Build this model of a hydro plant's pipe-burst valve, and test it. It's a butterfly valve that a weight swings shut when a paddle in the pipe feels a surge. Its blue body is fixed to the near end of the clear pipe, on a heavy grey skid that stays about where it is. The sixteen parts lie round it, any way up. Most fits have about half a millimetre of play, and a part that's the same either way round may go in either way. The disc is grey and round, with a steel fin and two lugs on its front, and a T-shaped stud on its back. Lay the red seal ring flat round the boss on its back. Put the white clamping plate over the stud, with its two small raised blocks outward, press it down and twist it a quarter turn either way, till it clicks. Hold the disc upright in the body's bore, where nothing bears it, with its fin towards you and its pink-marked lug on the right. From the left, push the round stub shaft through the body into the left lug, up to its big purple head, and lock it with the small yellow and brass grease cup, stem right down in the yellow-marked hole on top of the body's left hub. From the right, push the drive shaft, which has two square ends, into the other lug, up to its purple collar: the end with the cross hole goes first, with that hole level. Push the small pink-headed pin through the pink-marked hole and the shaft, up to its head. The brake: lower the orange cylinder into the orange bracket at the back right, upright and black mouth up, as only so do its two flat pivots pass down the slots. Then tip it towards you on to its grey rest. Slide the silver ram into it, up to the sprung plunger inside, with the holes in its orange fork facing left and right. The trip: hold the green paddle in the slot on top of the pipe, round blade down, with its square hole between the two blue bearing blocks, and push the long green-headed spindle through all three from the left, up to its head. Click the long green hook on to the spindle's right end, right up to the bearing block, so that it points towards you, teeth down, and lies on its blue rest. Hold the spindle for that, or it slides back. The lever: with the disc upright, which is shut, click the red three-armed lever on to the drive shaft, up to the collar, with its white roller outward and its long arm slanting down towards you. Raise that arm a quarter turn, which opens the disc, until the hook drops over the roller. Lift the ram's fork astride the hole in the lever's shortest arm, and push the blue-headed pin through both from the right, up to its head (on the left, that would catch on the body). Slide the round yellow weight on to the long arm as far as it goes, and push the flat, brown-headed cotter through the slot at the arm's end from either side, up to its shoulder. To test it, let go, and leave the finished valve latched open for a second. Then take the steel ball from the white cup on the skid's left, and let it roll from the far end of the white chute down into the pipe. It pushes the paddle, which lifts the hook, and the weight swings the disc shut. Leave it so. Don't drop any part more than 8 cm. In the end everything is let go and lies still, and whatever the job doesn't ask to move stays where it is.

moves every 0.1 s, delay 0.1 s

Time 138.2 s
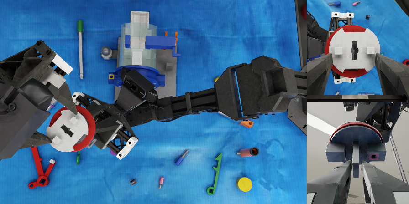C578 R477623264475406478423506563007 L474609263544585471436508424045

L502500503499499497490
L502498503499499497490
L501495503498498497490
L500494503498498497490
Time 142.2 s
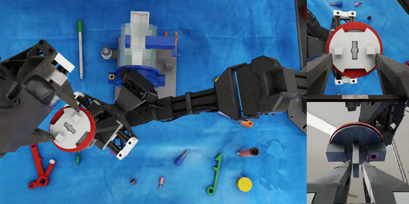C578 R477623264475406478423506563007 L474611265546584471436508423045

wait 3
L500501500
L500503501
L500504501
L500504500
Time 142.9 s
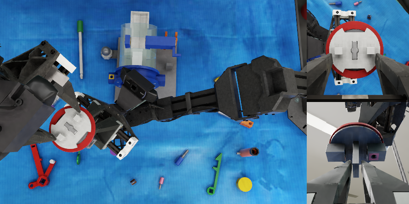C578 R477623264475406478423506563007 L475612265546584471436508423045

L500502500
L500503500
L500503500
L500503501
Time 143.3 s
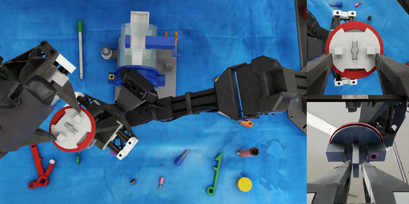C578 R477623264475406478423506563007 L475612265546584471436508423045

L500503500
L500503501
L500503500
L500502500
L500502500
L500502500
L500502500
L500502501
L500502501
L500502501
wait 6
L500502500499498499490
L500504500499496499490
L500504500498489499490
L500503499498482499490
L500503499498479500490
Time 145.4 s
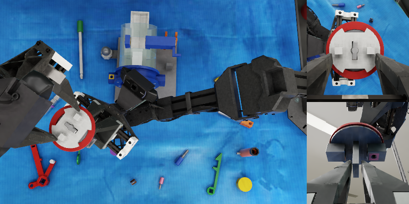C578 R477623264475406478423506563007 L475613265550582473444507417045

L500503499499479500490
L500503499499479500490
L500503498499479499490
L500503498499479499490
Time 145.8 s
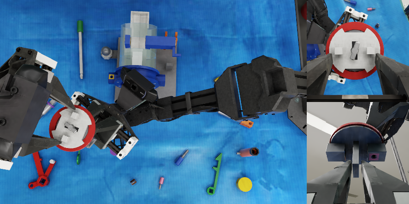C578 R477623264475406478423506563007 L474613264556581485469504405045

L500503498499479500490
L500503499499479500490
L500504499499479500490
L500503498499479500490
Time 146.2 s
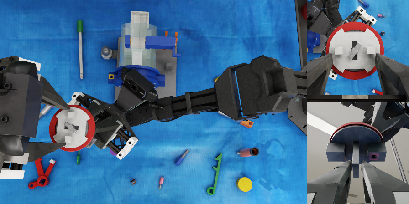C578 R477623264475406478423506563007 L474613264560580499497501400045

L501503498499479501490
L501503498499478501490
L501502497499478501490
L501503498499478501490
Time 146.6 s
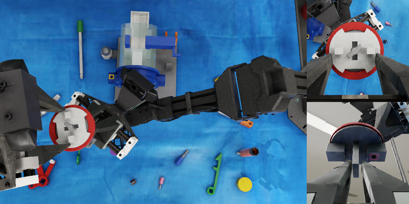C578 R477623264475406478423506563007 L474613264558580513524498403045

L501502498499479501490
L501502498499479501490
L501503498499478501490
L501502498499480500490
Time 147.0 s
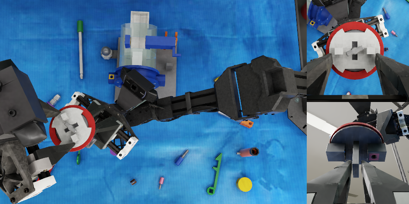C578 R477623264475406478423506563007 L474613263554581525547496412045

L501502498499481500490
L501503499499483501490
L501502499499485501490
L501502498499486501490
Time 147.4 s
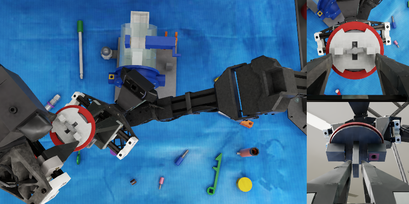C578 R477623264475406478423506563007 L474613263546581536569493428045

L501502499499486501490
L501502499499491501490
L501503500500496501490
L500503499
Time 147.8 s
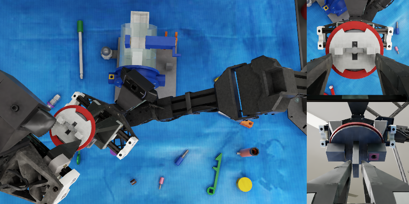C578 R477623264475406478423506563007 L474613262541582541578492438045

L500502500
L501503499
L501502500
L501502500
L501502500
L501502500
L501502500
L501502500
L501502500
L500502499
L500502499
L501502499
L500501500
L500500500500500500490
L500500500500500500514
L500500500500500500509
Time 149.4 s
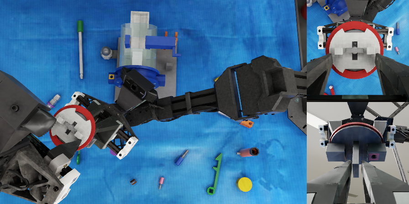C578 R477623264475406478423506563007 L474613262541581541578493438045

L500500500500500500507
hold
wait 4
L493488494
L487479489500501500500
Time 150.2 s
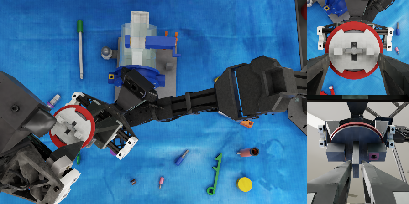C578 R476623264474406478423506563007 L474613263540581542579493438052

L475474486503508503500
R499502501 L468471485505514504500
R499502502 L475475490503512501500
R498502503 L479479493503513501500
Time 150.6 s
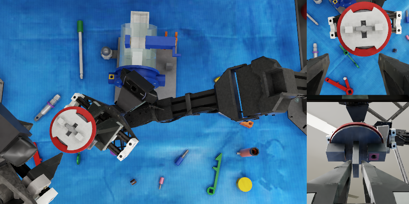C578 R477622263476406478422506563007 L467609258537582543573503432052

R498502503 L482484493504515502500
R498502502 L484491490505518504500
R499501501 L487496490505519505500
R499502501 L491501490506519506500
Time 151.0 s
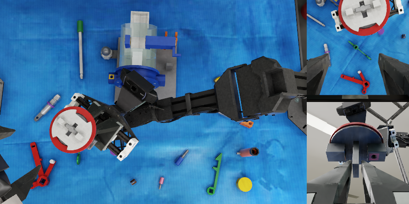C578 R477622263475406478422506563007 L462608255538582542558514420052

R499501501 L494503490505519505500
R499501501 L496506488505520505488
L498508488505520506488
L499509488505519506493
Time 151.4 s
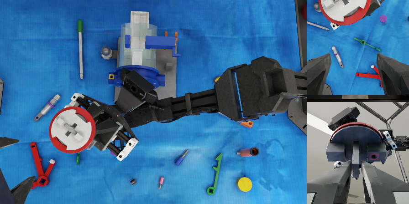C578 R477622263475406478422506563007 L460612251539583540536526410045

R500501502 L500511487505519506500
R500501502 L501513487505520506500
R500501502 L501514486505520506500
L502514487505519506500
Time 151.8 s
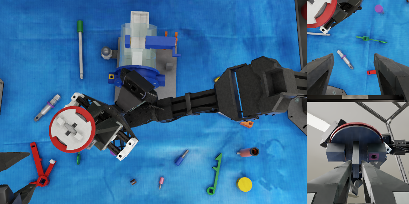C578 R477622263475406478423506563007 L461619247539584538511536407041

L502514487506519506500
L502514488506519506500
L502514488505520506500
L502514489505520506500
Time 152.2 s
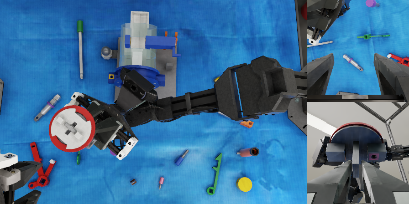C578 R477622264475406478423506563007 L462626244538585536485544412041

L502513490505519506500
L502511491505519506500
L503511492505519506500
L504510493505519506500
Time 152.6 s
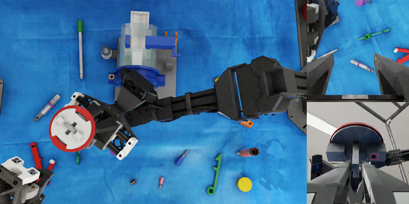C578 R477623264475406478423506563007 L463633241537586534459548422041

L504509494506519506500
L505508495506519506500
L506507496506518506500
L507506498506517506500
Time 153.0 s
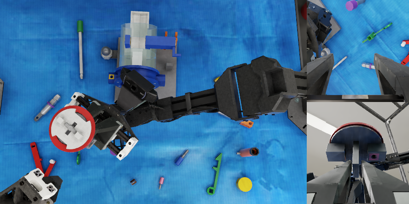C578 R477623264475406478423506563007 L464639239536587534437549440041

L507505498506517506500
L508505499506518506500
L509503500506518506500
L510502501506517506500
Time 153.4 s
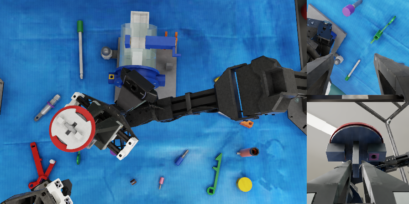C578 R477623264475406478423506563007 L466644239534588535420546462041

L510501502506517506500
L511500502506517505500
L511500501506517505500
L512500503506518506500
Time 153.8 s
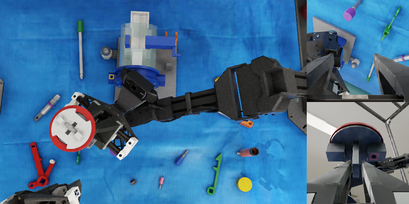C578 R477623264475406478423506563007 L469647240532588537409539486041

L513500503506518506500
L515500504506517505500
L515501505506517505500
L515503506506517506500
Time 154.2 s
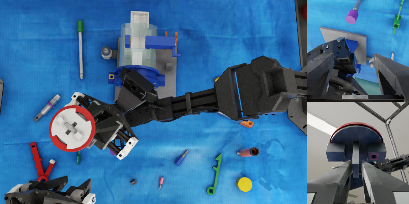C578 R477623264475406478423506563007 L472651242530587539405528511041

L516504506506517506500
L516511508506517506500
L516514510506517506500
L514520512505516506500
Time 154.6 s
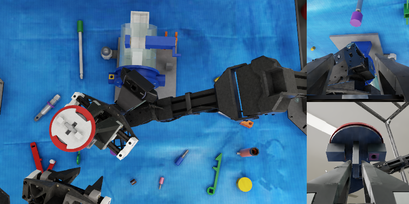C578 R477623264475406478423506563007 L477657245529587541407515534041

L512520512504514505500
L510518510503511503500
L507508505501507501500
L505505504500505500500
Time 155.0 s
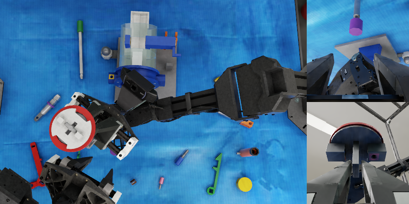C578 R477623264475406478423506563007 L480665249528586542412505548041

L504504503500505500500
L505504504500504500500
L504503503500504500500
L504501502499503499500
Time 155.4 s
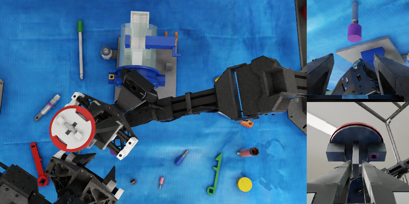C578 R477623264475406478423506563007 L481671251527587542415501553041

L504500501499503499500
L504500501499503499500
L504500501500503499500
L503498501
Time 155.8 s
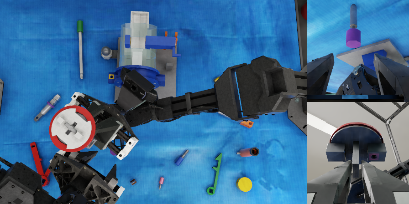C578 R477623264475406478423506563007 L481674252527587542417499556041

L503495500
L503493499
L503492499
L503492499
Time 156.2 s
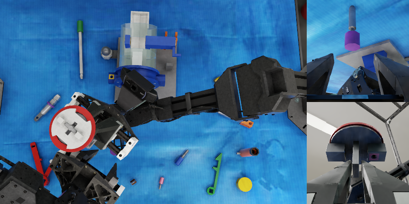C578 R477623264475406478423506563007 L481675253527586542418498557041

L503492498
L503492498
L503492498
L503492498
L502493498
L502494498
L502495499
L501497500
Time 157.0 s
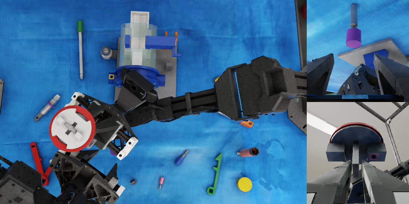C578 R477623264475406478423506563007 L482674253528586542418499557041

L501499500
hold
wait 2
L503510504
L506517508
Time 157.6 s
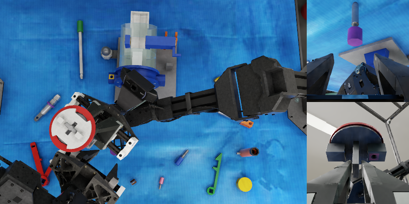C578 R477623264475406478423506563007 L482673253529586541418501557041

L505520509
L502523511501498502500
L500522509
L500521508
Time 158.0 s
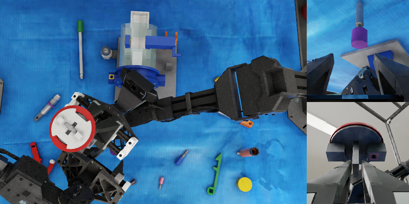C578 R477623264475406478423506563007 L485676255530586540418502557041

L499520508
L498518507
L498517506
L498517506
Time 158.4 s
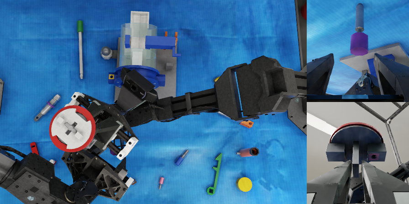C578 R477623264475406478423506563007 L486680256530587540418502557041

L497514505
L496514505
L496514505
L496513505
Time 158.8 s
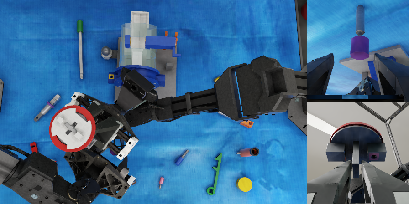C578 R477623264475406478423506563007 L487682257530586540418503557041

L496511505
L495510504
L495510504
L495510503501499502460
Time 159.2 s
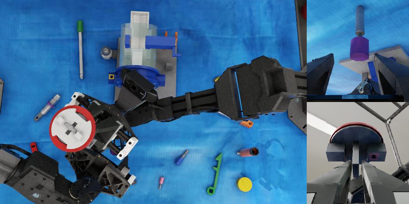C578 R477623264475406478423506563007 L487682258530586540418503557041

L495510503501499502460
L496507502501500502473
L497506502501500502480
L498505501501500501480
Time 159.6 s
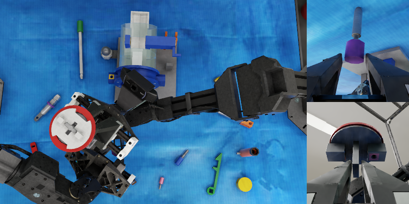C578 R477623264475406478423506563007 L487683258530586541418502557022

L497506501500500501480
L497505501
L497506500
L497505500
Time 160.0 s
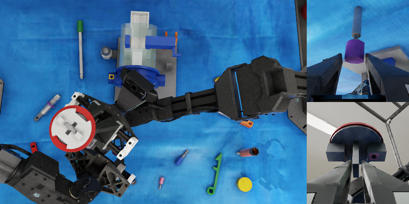C578 R477623264475406478423506563007 L487683258530586541418502557022

L498505500
L497505500
L498505500
L497505500
L498505500
L498505500
L497505500
L498505500
L497505500
L497505500
L497505500
L498505500
L497505500
L497491499
L496478499
L493465496497498500490
L496453491494498497490
L493449490491499495490
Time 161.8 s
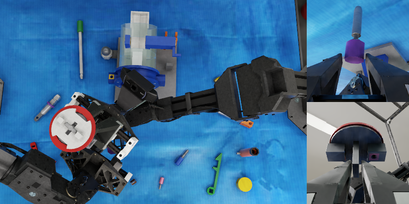C578 R477623264475406478423506563007 L484678259527587541416500555022

L490450490489499494490
L483453492486498492490
L476459496484497492490
L471466499481496491490
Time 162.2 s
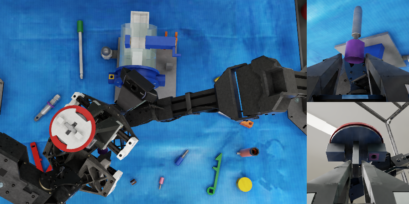C578 R477623264475406478423506563007 L480664258531590531415512551022

L470471502480495491490
L471478505479494490490
L473482508479492490490
L475488509480491490490
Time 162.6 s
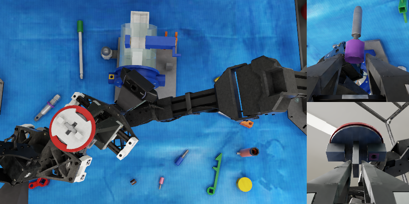C578 R477623264475406478423506563007 L469655259539591512414532540022

L476491508480491490490
L478495508480490491490
L479497509481489491490
R495497495503494496494 L482499510481488491490
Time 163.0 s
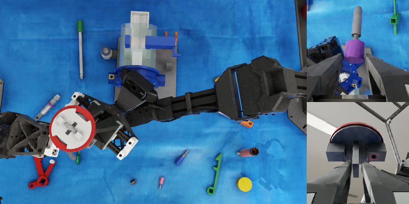C578 R477623264475406478423506563007 L460653263549587497415549520022

R492494490506487492494 L484500510482489490490
R488492485507485489494 L487501511482488490490
R487492484508486487494 L488502511482487491490
R486494480509487486494 L491503511483487491490
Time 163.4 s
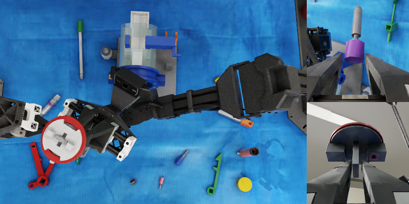C578 R474622259469410468415511551007 L454653268560579487420561496022

R486496479509487485494 L494504512484486491490
R487498478509488485494 L496504513484486492490
R487499478509489484494 L498503514485486492490
R488502478509490483494 L500502515485485492490
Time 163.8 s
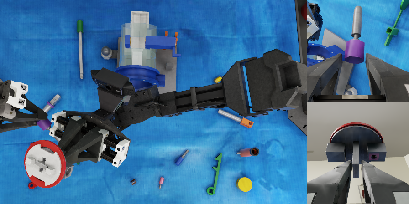C578 R468622251459422452411523538007 L451655273571569484430565470022

R489501477509490484494 L501502515485485492490
R489504478509492483494 L502502516486485492490
R489505477509493483494 L504501516486485492490
R491505478509494482494 L505500516486486493490
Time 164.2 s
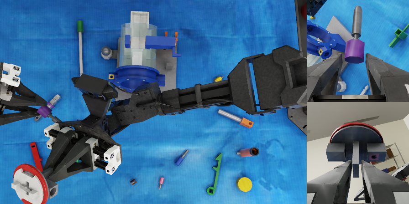C578 R464625244451437441413538532007 L450656278579559487444564448022

R492506477510494482494 L506500517486486493490
R493507478510496482494 L507500518485485494490
R493509480510497482494 L508500517485485494490
R493509483510499482494 L509500516484486495490
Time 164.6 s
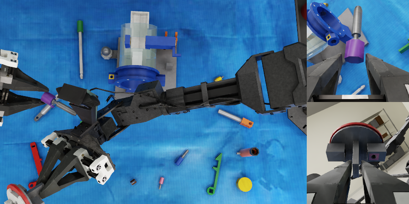C578 R459630237441461430424556533007 L451656286587549494464556425022

R494508485510500482494 L509501516484487496490
R494507489510503483494 L508504514485488498490
R494508492510504483494 L507505512485490499490
R494507496509506484494 L507509510484491501490
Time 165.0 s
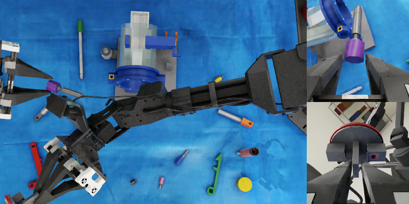C578 R456636234433485428440569542007 L453656292590544501480542411022

R494506499510508484494 L507511510483491502490
R494503503509510486494 L506518510481492504490
R494500506509512487494 L506518508484493504490
R497496503506508493494 L503516506489498505490
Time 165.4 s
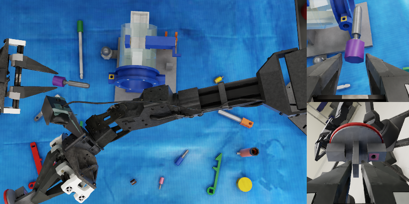C578 R454640235424509435462574555007 L455661296589546504493521402022

R496492507506510495494 L503522505488499506490
R496489510506513494494 L503531506485498507490
R495482513505517494494 L503535513488495505490
R496474513504519497494 L503533518493492502490
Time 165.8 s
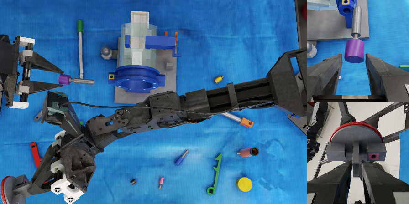C578 R452641240417523449481574564007 L456669299586551500497505400022

R500470501503514500494 L503520514496493500490
R502468491502509503494 L502508507496496499490
R507480477502501500494 L502502502
R510491468503496497494
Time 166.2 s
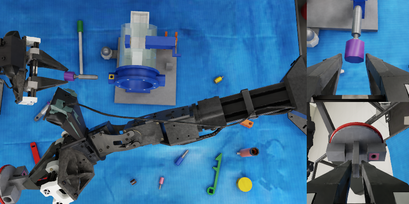C578 R452636241411529464498576565007 L456675303585552503503500400022

R513505467505492493494 L501501499
R514515470506492491494
R513523478506494488494
R512529483507495486494
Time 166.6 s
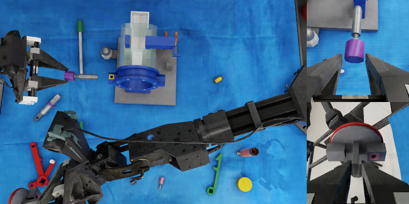C578 R458640232418540459503574567007 L456676303585552502503500400022

R512535488508497485494
R512542492509499484494
R513543496510501484494
R513542499511501484494
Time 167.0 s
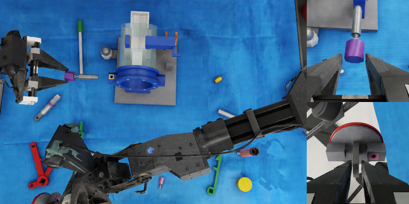C578 R464652229429559462516566573007 L456676303585552502503499400022

R507528498507500490494
R506524502507502492494
R506523505507504492494
R507525504508503491494
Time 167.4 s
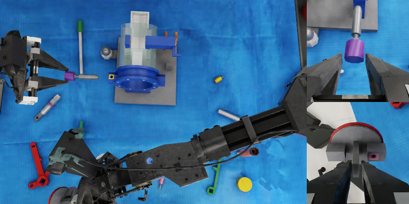C578 R468661231438573470528556578007 L456676303585552502503499400022

R504519500506501494494
R502516501505501496494
R501513500505502497494
R501514501505502496494
